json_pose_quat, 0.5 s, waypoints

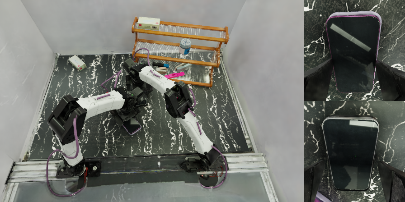R 414 12 27, 32 1 -95, 8 -100 2, 90. L 241 82 34, 27 21 -94, 59 -81 -1, 72. Camera -174 -20 898, 52 -3 -86, -4 -100 1
{"right": {"position": [0.414, 0.012, 0.027], "rotation": [0.003, 0.986, 0.041, 0.160], "gripper": 0.090}, "left": {"position": [0.241, 0.082, 0.034], "rotation": [0.060, -0.936, -0.306, -0.162], "gripper": 0.072}}

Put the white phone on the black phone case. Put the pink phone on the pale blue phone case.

{"right": {"position": [0.414, 0.012, 0.032], "rotation": [0.001, 0.986, 0.040, 0.162], "gripper": 0.091}, "left": {"rotation": [0.058, -0.937, -0.305, -0.161], "gripper": 0.091}}
